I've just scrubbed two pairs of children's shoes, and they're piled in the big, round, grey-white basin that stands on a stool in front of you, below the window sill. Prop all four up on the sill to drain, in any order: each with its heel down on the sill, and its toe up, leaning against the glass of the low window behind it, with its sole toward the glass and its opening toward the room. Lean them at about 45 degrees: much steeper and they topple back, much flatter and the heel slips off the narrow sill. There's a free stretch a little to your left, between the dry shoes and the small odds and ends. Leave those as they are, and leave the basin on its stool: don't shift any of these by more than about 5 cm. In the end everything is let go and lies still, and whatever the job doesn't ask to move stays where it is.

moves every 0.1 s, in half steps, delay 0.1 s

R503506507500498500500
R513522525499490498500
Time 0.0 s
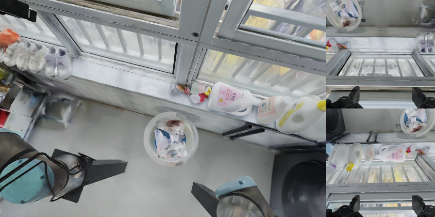C574 R612577274514588546404500529088 L415580330512589544403501526087

R524548553496478495500
R534584586493462494500
R534624620491448491500
R526666651490436487500
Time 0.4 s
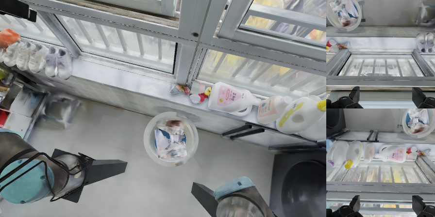C574 R615582280511588546402501522088 L415580330512589544403501526087

R504708674489424485500
R495672640491440489500
R467698646490434487500
R436722645490428487500
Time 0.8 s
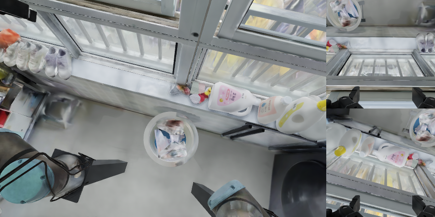C574 R617602298504590544400507494088 L415580330512589544403501526087

R441680612493442490500
R412708612492436488500
R388722603492432488500
R405680578495446489500
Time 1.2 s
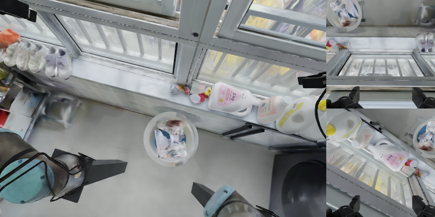C574 R610626313497591541406511468088 L415580330512589544403501526087

R384694568495442489500
R374692552495442489500
R367690540495442489500
R374672526495448489500
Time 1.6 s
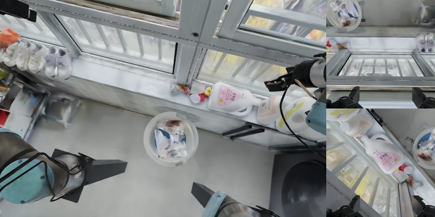C574 R597649322491592537417514446088 L415580330512589544403501526087

R397634515497458493500
R431590507498472495500
R457554502498484496500
R478528501499492498500
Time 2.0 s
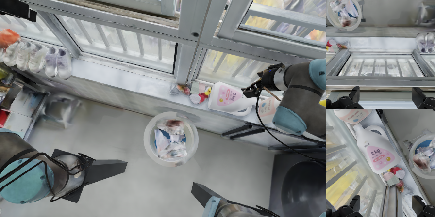C574 R585666325488593534429516432088 L415580330512589544403501526087

R489514500
R496506500
R497504499
hold
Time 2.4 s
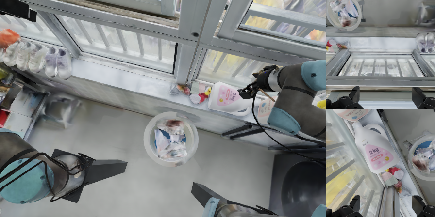C574 R583669325488593533430516430088 L415580330512589544403501526087

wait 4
R497504503
R492518510500496500500
R479540521499492498500
R464566532499486498500
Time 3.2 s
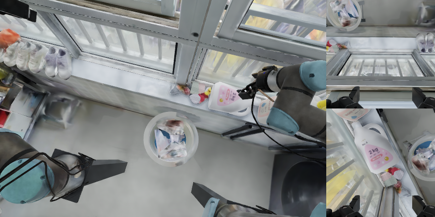C574 R582670325487594533431516429088 L415580330512589544403501526087

R447596543500482496500
R426630551500476496500
R407662551499472494500
R384694545499468494500
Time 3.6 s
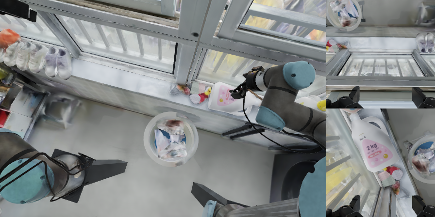C574 R576680330486594532436516425088 L415580330512589544403501526087

R363722533499464492500
R389678521499472494500
R375698506499468494500
R361718484499466494500
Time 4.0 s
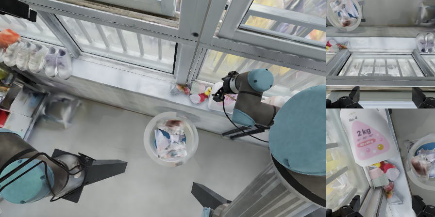C574 R562704334485594529447517417088 L415580330512589544403501526087

R387676483500472496500
R369704458499468494500
R357724431499466494500
R384682438499472494500
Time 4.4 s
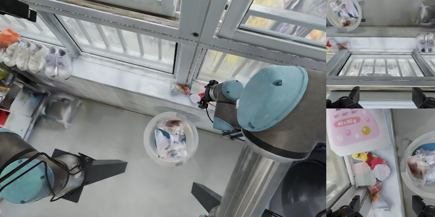C574 R547727332483595527459518411088 L415580330512589544403501526087

R371706409499468494500
R366720378499466494500
R394676396500472496500
R388692364501470493500
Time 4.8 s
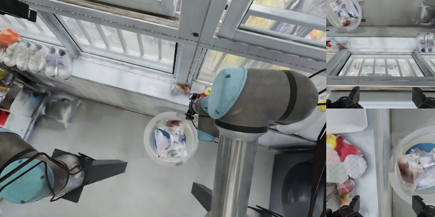C574 R532752322483595524472519406088 L415580330512589544403501526087

R393698335501468493500
R417656364502474495500
R418664337502472495500
R427662318502470495500
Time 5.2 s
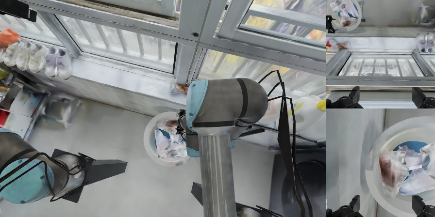C574 R519774305482596522484520403088 L415580330512589544403501526087

R444626352500476496500
R452628335500474496500
R462620328500476496500
R469616323500476496500
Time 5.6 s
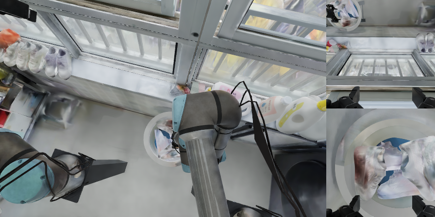C574 R512791285482596521495520402088 L415580330512589544403501526087

R478604328502478495500
R486584351501480497500
R491562388501484497500
R496538427501490497500
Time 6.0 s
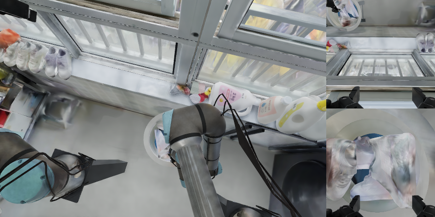C574 R508804265482596519505520402088 L415580330512589544403501526087

R499522459
R499512478
R500506491
R498504496
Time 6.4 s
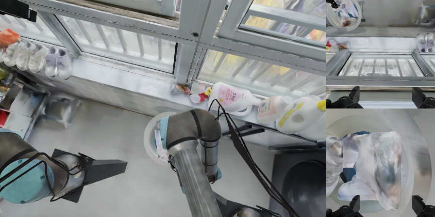C574 R508807258482597519508520402088 L415580330512589544403501526087

R500502500
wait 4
R502510505502500505500
R504522509506498508500
R506532513509498511500
R507538515512496512500
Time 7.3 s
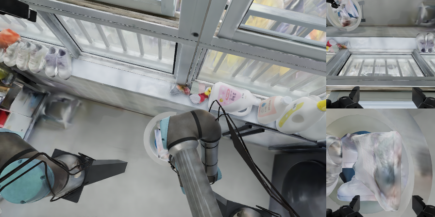C574 R508809258481596520508522403088 L415580330512589544403501526087

R507538515512496512500
R501540513509496509500
R497542512505498506500
R492544512
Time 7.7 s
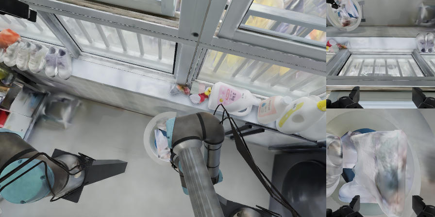C574 R509814260476594524508526404088 L415580330512589544403501526087

R488544512
R485544511
R485534507
R483532506
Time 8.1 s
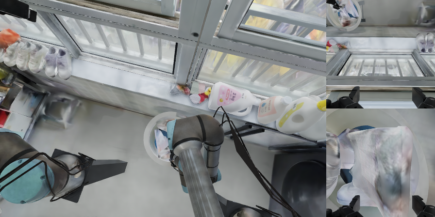C574 R508819262475594525508528404088 L415580330512589544403501526087

R483530506
R486522504
R485520507
R485518507
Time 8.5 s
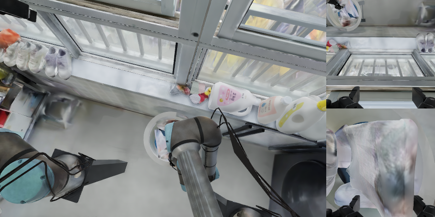C574 R506822263474593525508528404088 L415580330512589544403501526087

R484516509
R483516512
R486512508
R487510510
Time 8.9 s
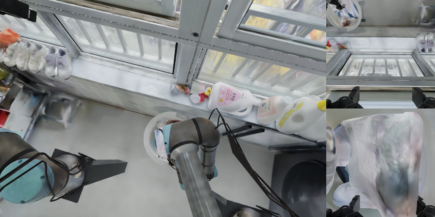C574 R504824264474593525508527404088 L415580330512589544403501526087

R489510509
R489508509
R489508509
R489508509
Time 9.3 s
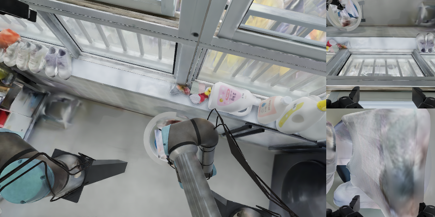C574 R503825265474593525508527404088 L415580330512589544403501526087

R491508509
R491506509
R493504508
R493504508
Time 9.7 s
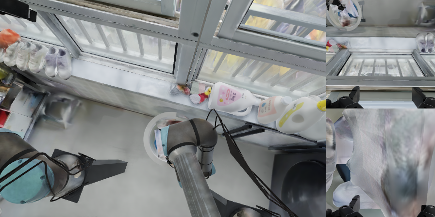C574 R502826266474594524508527404088 L415580330512589544403501526087

R495504509
R493506510
R493508508
R493510508
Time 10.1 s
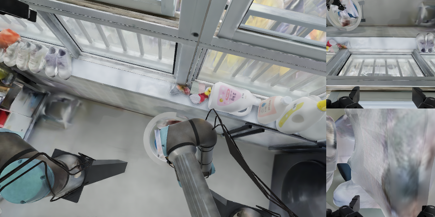C574 R501826267474594524508527404088 L415580330512589544403501526087

R494510507
R500500500
hold
hold
